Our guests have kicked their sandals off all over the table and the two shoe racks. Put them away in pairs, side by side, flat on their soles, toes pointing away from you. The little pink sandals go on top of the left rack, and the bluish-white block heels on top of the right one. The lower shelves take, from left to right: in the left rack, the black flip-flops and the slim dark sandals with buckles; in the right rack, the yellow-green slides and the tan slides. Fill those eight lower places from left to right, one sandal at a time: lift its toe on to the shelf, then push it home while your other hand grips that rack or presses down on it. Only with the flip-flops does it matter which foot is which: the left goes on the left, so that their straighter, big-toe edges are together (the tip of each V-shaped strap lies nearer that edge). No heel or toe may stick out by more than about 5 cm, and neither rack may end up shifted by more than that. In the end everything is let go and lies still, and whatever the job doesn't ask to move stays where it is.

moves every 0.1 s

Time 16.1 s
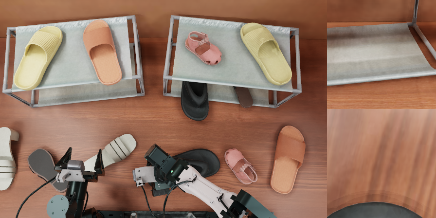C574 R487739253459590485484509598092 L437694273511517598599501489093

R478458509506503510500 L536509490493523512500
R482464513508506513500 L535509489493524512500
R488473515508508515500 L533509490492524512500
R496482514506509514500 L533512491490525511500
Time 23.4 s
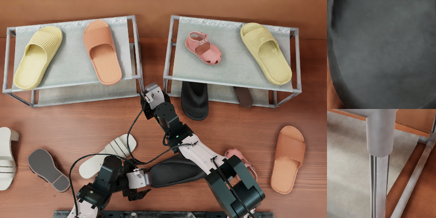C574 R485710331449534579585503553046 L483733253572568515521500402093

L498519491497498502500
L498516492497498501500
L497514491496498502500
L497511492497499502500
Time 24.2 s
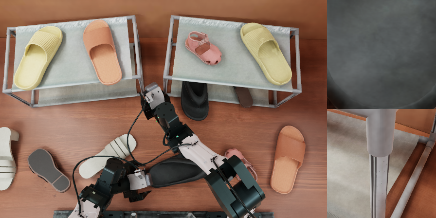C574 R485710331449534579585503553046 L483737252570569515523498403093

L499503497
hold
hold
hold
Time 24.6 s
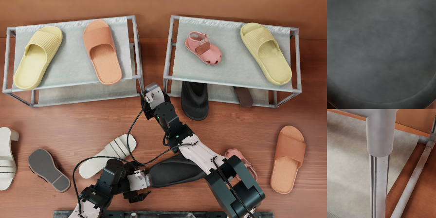C574 R485710331449534579585503553046 L483738251570570515523497403093

hold
R496501505 L504499502
R492504511 L509500503
R490508515 L511502503
R490522516497500498500 L511503503
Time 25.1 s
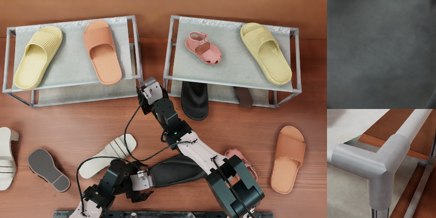C574 R482703335448527581585504553046 L486738251571569515521499402093

R491534513495500496500 L511502504
R493537512494500496500 L512501506
R495534510495500496500 L512499508
R496531509495500496500 L512498510
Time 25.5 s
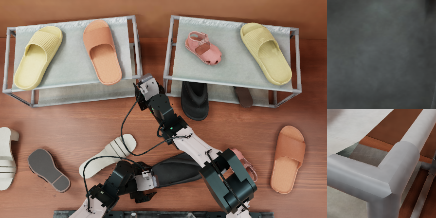C574 R479706339449528581585504553046 L489739251570570513522497402093

R497530508495500496500 L513496511
R498531507495500496500 L512495511
R499530504495500496500 L509495510
R501531502495500496500 L507495509
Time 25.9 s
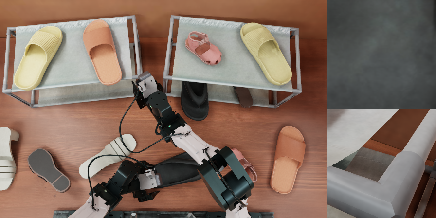C574 R478706340449528581585504553046 L491740252570570514523497403093

R502530501495500496500 L506495508
R502530501495500496500 L505495508
R502530501495500496500 L501494507501499498471
R502530501495500496500 L497493506501499498471
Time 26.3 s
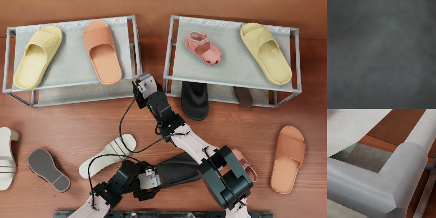C574 R478709340449529581585503553046 L491740252570570514523496403087

R501525500495500497460 L498494504501500498479
R501515500497500498460 L499494504502500498479
R500505500499500499478 L500494503502501498479
R500503500499500499489 L500494503
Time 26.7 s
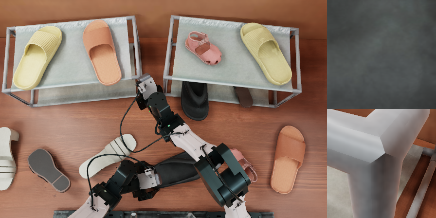C574 R478713340450533580585503552012 L491739252569570514524496403087

R500503500499500500489 L500495503
R500503500499500500489 L500495503
R500503500 L501491502
R499503499 L502487501
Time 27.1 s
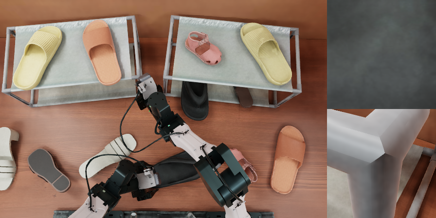C574 R478713340450533580585503552012 L490739252569571514524496403087

R500503499 L503480502
R500503500 L505476506
R500503500 L506477508503500497490
R500502499 L506480508503500498490
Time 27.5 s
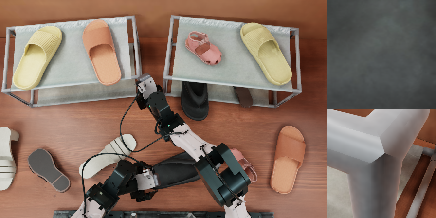C574 R478713340450533580585503552012 L489734251569571514523496403087

R500503499 L505483505
R501502499 L505483506
R500502499 L505483506
R501502499 L505483506
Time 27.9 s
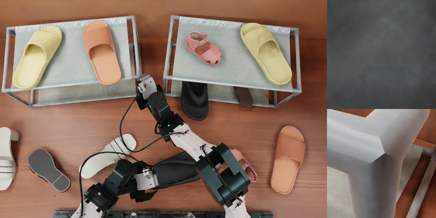C574 R478713340450533580585503552012 L489731251569571514523496403087

R501502499 L505484505
R501502499 L505486505
R500502499 L505489505
R500502499 L504491505
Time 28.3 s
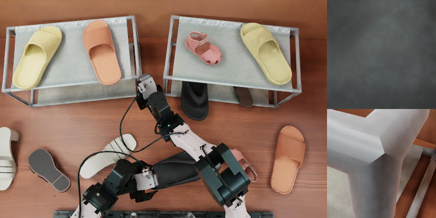C574 R478713340450533580585503552012 L489729252570570514523497403087

R501502500 L504492505
R501502500 L504492504
R500502499 L504492505
R500502499 L504492505
